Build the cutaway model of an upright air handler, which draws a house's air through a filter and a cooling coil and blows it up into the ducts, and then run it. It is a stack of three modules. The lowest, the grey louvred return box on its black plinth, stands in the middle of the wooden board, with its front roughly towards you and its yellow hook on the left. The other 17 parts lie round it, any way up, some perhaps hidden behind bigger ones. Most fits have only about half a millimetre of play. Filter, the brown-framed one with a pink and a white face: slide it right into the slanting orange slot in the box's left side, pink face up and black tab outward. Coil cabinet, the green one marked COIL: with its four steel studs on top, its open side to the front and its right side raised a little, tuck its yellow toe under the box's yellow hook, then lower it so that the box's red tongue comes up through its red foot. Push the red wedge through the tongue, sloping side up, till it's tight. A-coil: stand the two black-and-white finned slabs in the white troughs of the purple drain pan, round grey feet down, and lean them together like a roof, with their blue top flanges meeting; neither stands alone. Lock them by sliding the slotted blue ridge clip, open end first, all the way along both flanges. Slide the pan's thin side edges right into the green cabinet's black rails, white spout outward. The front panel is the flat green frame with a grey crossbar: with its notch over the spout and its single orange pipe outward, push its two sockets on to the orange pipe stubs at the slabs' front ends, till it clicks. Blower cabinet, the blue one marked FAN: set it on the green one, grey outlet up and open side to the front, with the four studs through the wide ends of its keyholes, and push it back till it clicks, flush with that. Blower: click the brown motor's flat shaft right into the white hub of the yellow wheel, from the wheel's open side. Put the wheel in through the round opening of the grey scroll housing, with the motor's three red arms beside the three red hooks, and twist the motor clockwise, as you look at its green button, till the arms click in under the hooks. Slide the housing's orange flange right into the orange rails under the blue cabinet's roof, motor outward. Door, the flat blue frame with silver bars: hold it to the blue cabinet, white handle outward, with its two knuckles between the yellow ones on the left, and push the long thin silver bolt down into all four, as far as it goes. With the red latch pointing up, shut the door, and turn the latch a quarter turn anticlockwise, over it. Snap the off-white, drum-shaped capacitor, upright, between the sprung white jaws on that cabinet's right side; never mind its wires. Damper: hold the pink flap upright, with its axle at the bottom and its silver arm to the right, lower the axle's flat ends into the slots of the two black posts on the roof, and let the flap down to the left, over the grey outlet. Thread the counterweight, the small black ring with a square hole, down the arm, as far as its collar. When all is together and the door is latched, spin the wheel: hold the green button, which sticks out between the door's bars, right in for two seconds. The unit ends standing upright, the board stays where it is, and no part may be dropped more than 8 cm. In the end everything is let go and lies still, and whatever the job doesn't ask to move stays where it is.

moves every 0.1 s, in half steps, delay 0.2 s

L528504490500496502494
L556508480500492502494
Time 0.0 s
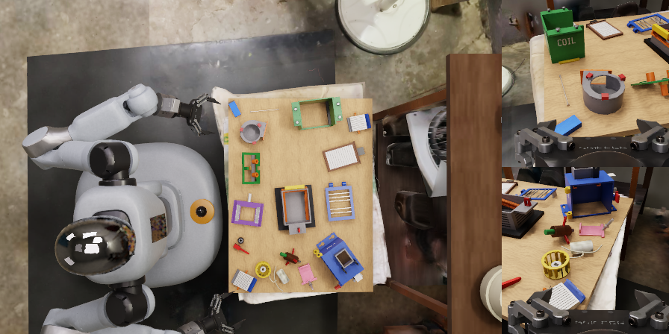C589 R500973134575559531537501407102e354933126 L482974295580559486482502402102e341940266

L565500467498496500495e532528545
L565502467498494500500e513480617
L565508467500494502500
L561518456499496506500
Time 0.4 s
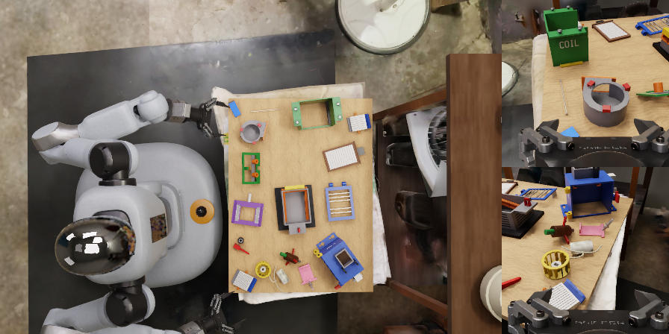C589 R500973134575559531537501407102e354933126 L492974293580559491488501401097e346944273

L539514469e542472611
L541512472502500502500e556490587
L558512476502494502500
L568510465500494502500
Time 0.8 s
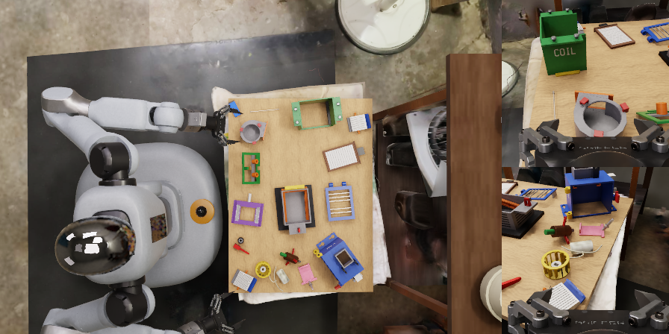C589 R500973134575559531537501407102e354933126 L503976288579561495493501400096e354937301

L546506474e574504559
L546506476500498502500e576508547
L558510476499494504500
L571508470500492502500
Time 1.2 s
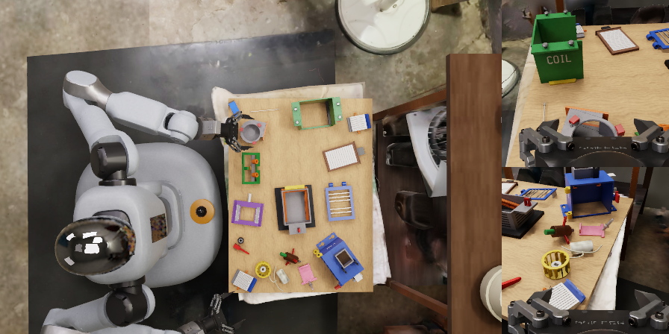C589 R500973134575559531537501407102e354933126 L514978283578562499498500400096e369940313

L550504479e579512524
L548506475500496502500e575514513
L560508478502494502500
L571508468500494502500
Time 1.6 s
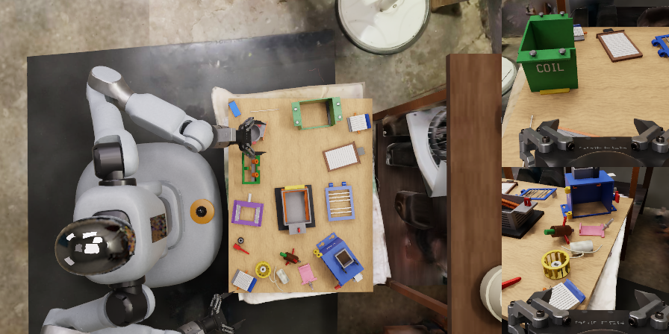C589 R500973134575559531537501407102e354933126 L525980279577564503503500400096e387945317

L548506479e570510502
L548506479500494500500
L560508478500492502500
L569510468497492504500e591524471
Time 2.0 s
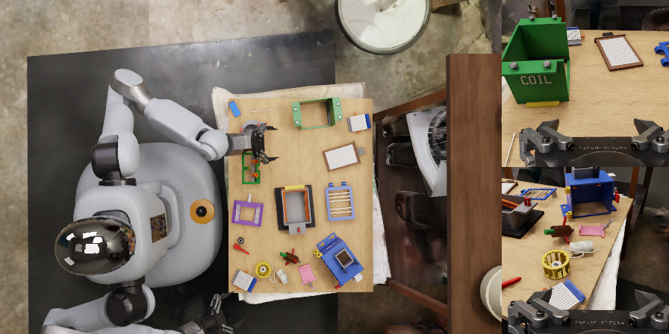C589 R500973134575559531537501407102e354933126 L536981275576564506508500400096e403950316

L549504483500494502500e567502496
L547506481500494500500
L558510478502492502500
L569510470500492502500e586506466
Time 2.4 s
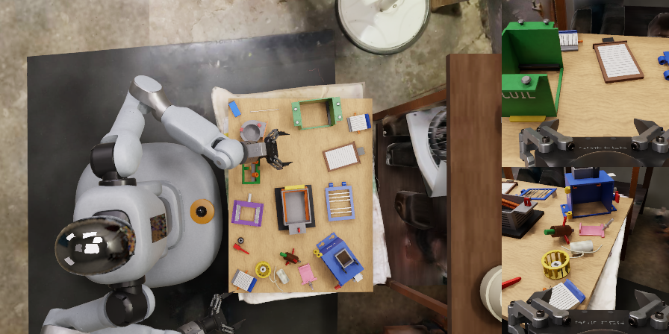C589 R500973134575559531537501407102e354933126 L547982271575566510513500401096e417954311

L547506481e565486497
L549506485502494502500
L559510480501492504500
L565510471500492502500e577490469
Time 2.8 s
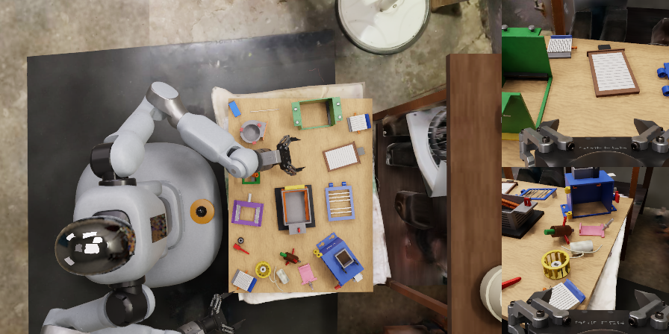C589 R500973134575559531537501407102e354933126 L558984267573567514518500402096e431955306

L545508484500494502500e559476495
L538506487502496502500
L538504487
L533504485500496502500e545478494
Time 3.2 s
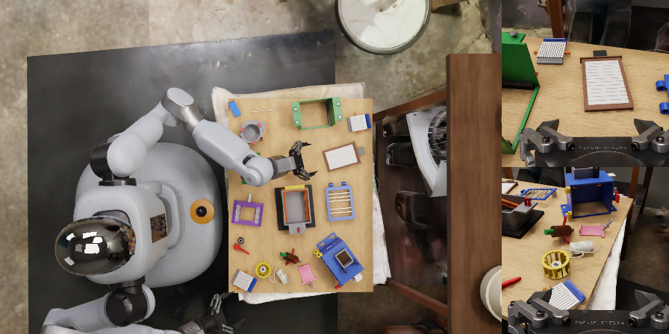C589 R500973134575559531537501407102e354933126 L568986263571568517523500403096e443953302

L525504492e542470506
L525500496502498500500
L518502499
L513502492500498500500e525480506
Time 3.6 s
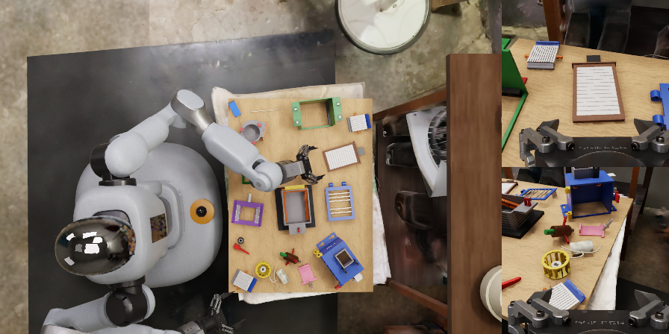C589 R500973134575559531537501407102e354933126 L574986260570569518526500403096e451949300

L511502492e527474510
L512500500
L512502502502498500500
L512502498
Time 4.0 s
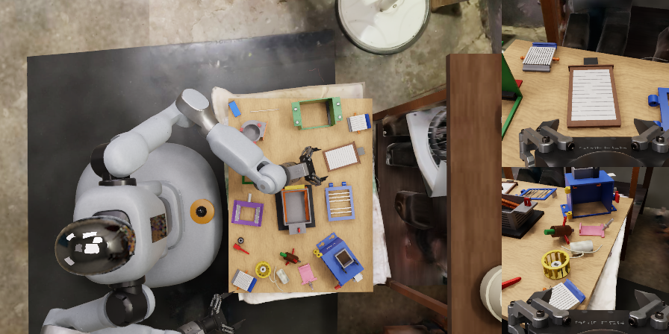C589 R500973134575559531537501407102e354933126 L577987259570569519527500404096e455946301

L509500495e519480505
L502500498e515480510
L501498504
hold
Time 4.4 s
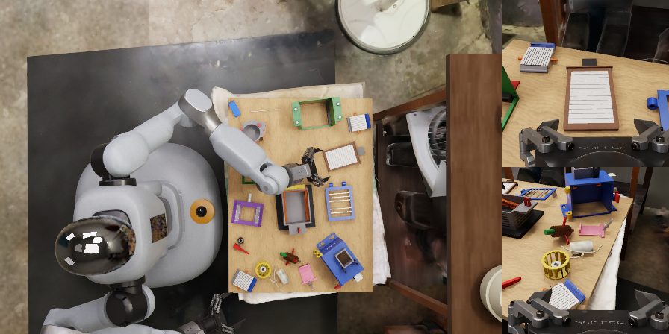C589 R500973134575559531537501407102e354933126 L579987258570569519527499404096e457944301

hold
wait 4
L513510508500498500500
L522518513
L525520512
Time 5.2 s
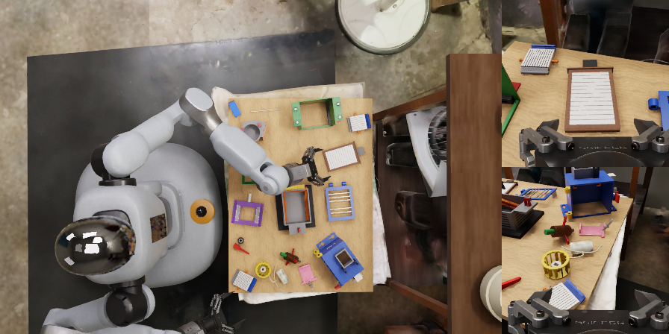C589 R500973134575559531537501407102e354933126 L579987259570569520528500404096e458943301

L519516507
L512510502e514486502
L510508499e514484504
L512506502
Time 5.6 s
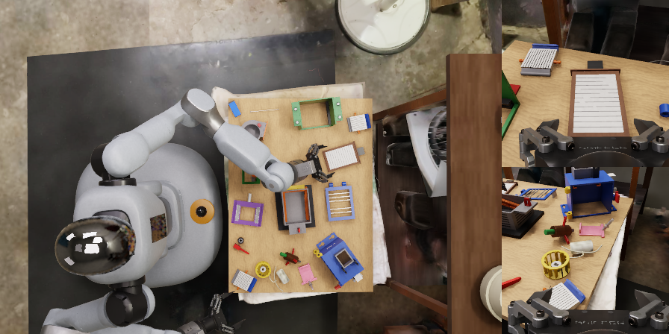C589 R500973134575559531537501407102e354933126 L583991261569569521528500404096e459943301

L510508503
L508508501
L508508497
L508508497
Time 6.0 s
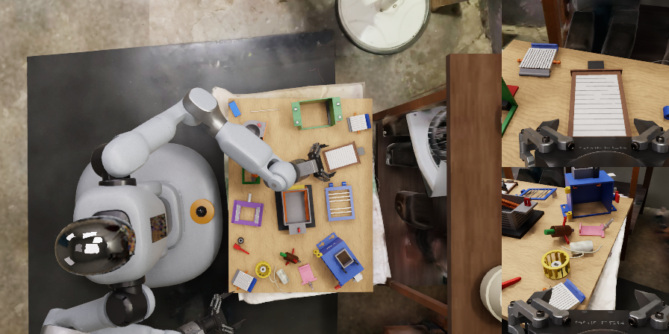C589 R500973134575559531537501407102e354933126 L585992262569569521529500404096e461941301

L508506497
L505502495500500500460e510490501
L503500494500500500460e508490501
L503498496500500500460
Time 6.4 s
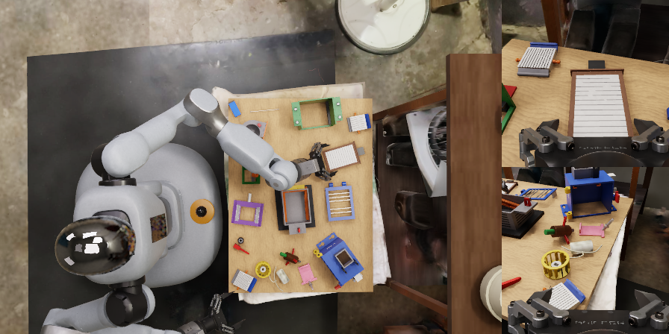C589 R500973134575559531537501407102e354933126 L586994263569569521529500404091e461941301

L500500500500500500460
L500498498500500500460
L500498498500500500460
hold
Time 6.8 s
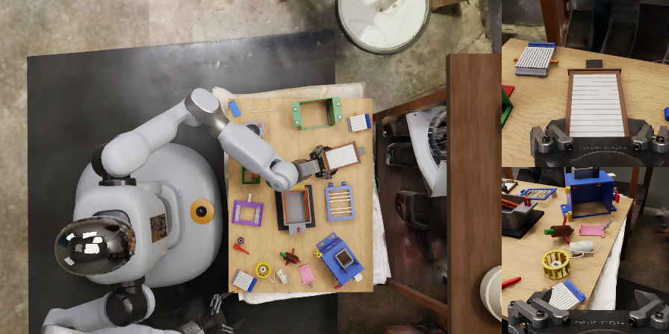C589 R500973134575559531537501407102e355933126 L586994262569569521529500404080e462939301

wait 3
R515478522514492504494 L499466496498500498490
R532456543527484506494 L497432493497500495490
R541450536526482504500e562510410 L490418482492502487490
R536458530522486503500e554484405 L482426473486504482490
R528468526517486507500 L472440468485506482490
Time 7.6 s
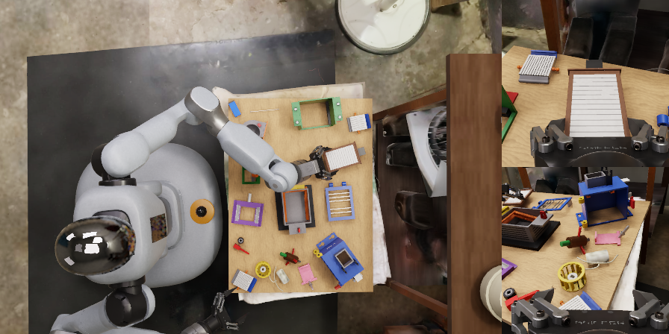C589 R504968140570556544543515411097e361935119 L586986261571568520529498404080e462939303

R531462537523482507500 L467430461479506475490
R538454546529480508500 L463420452476506470490
R540454546529480508500e587458404 L455418447476508470490
R540454546529480508500e592466421 L455416447476508470490e441530514
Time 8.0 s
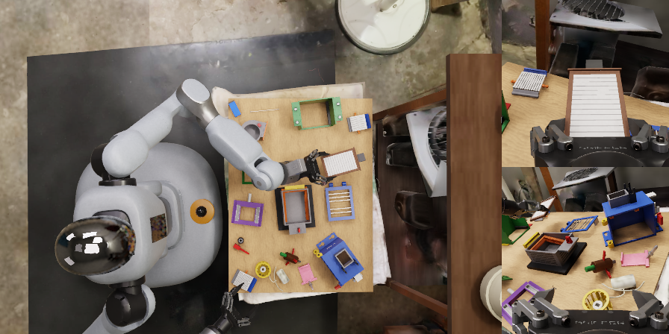C589 R510958149562549562552533422097e373931100 L581971254582557510524481405080e454940309

R542456547529480508500 L455418449476508470490e440532507
R542452547531480509500 L455420449474508470490
R543450549533480509500e603460442 L457418451474508470490
R543448549531480509500e610438439 L457418451476508470490
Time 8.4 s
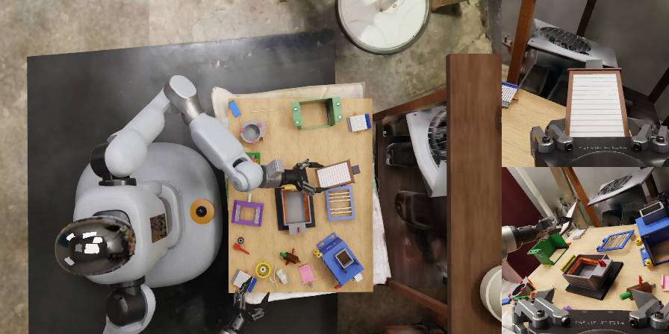C589 R518948159549536580560553440097e391924084 L572954244592538497513461409080e444945312

R540458546529478510500 L455418451476508470490e455530489
R541456549531478509500 L455420451476506470490e456534481
R544454547529480508500e614468482 L455422451474506470490
R545448549531480507500e605504503 L455420449474508470490
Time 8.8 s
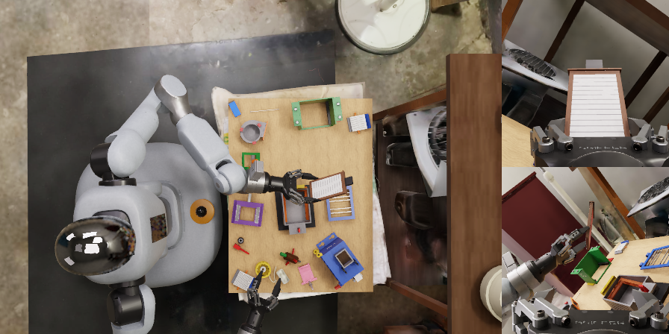C589 R526936170534516593563569465097e413917075 L564936234598515487497445417080e436949312

R545450549529480506500 L455424449476508472490
R547444553533480507500 L455422447476508472490e476536458
R547436553536480505500 L455422447476508470490e477540450
R547438551533482507500e600516537 L459422451474508472490
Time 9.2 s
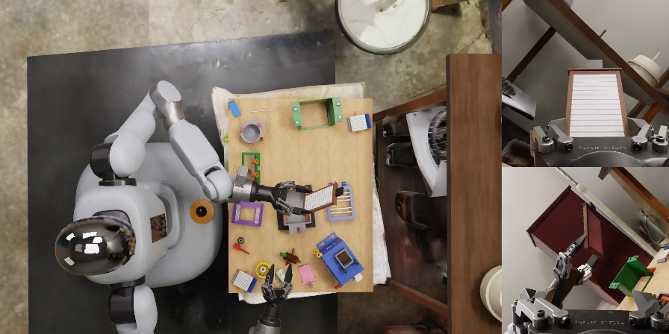C589 R533926180519496598561578491097e433921077 L555919224598490482480433428080e431954307

R545444551531480509500e602496533 L459424451476508472490
R545446553531480507500 L457422449476506470490
R543450551531482507500 L474460468486504484490e489526452
R539452548529482508500e592492550 L494496487e482518473
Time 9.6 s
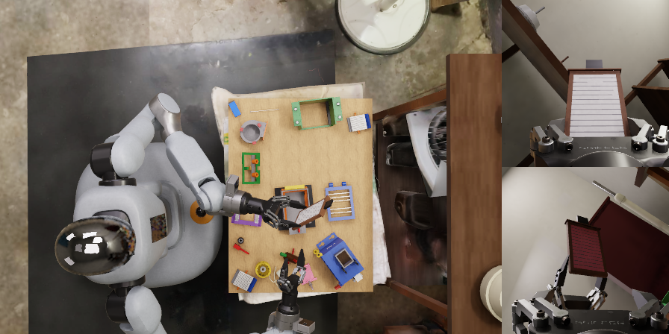C589 R542914190506472596556580520097e451927086 L546901215592465481461428442080e428960298

R530470533518486505500e568482532 L503506505
R525472536516488504500
R525466534518490505500
R521468537518488505500
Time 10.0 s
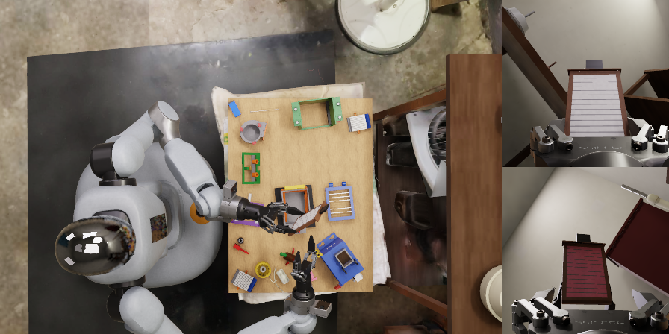C589 R548905198497455589549577541097e467927096 L544898212590460481457428446080e427963293

R518476527514492504500
R510484526506496501500 Le491506491
R503486521e522476503 Le489506490
R501486518e519468495
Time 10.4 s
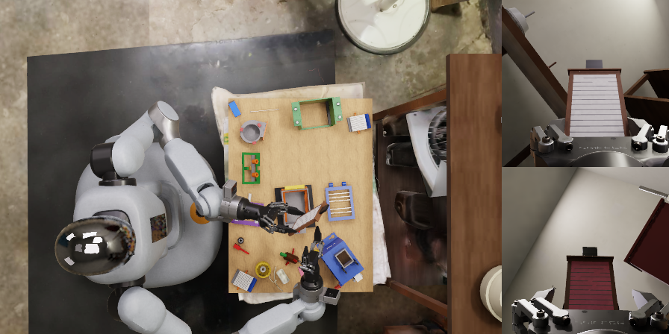C589 R552900204493445583544573552097e475927103 L544898212590460481457428446080e427964292

R497492518498498500500
R498492514
R500492512
R498492512502498500500e514478500
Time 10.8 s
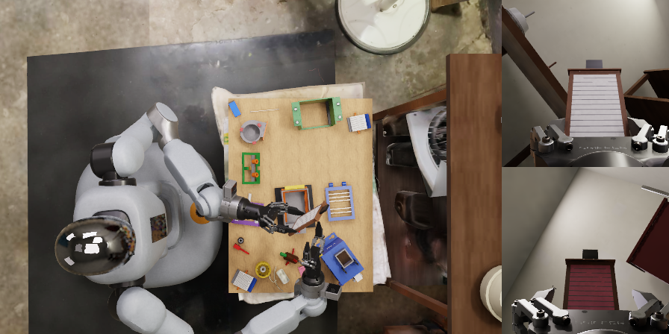C589 R552897207492445583544573553097e478923103 L544898212590460481457428446080e426964291

R498490512e516472498
R498496512
R499496506
hold
